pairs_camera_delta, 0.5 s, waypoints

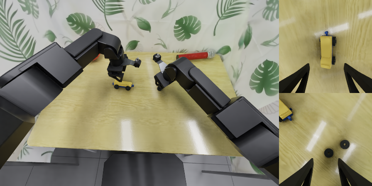R 104 -57 612, -23 21 95, 80 -52 31, 45. L -89 -90 615, 9 52 85, -17 85 -50, 65. Base. Camera 579, 0 -51 -86

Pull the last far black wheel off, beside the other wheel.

R: position x=+6 y=-4 z=-2 rotation rx=+0.1 ry=+0.2 rz=+0.5 grip=+1 | L: position x=-2 y=-2 z=-1 rotation rx=+0.2 ry=+0.1 rz=-0.1 grip=+1 | base forward=+0 left=+0 turn_left=+0.0
